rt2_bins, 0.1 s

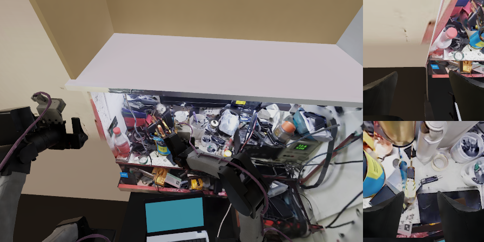R 403 -58 75, 81 -12 -58, -5 -99 14, 55. L 268 351 326, 84 0 -54, 0 -100 1, 87. Camera -80 -44 823, 67 2 -74, 6 -100 3

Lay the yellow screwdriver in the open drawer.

0 130 130 124 128 129 127 116 128 128 128 128 128 128 0
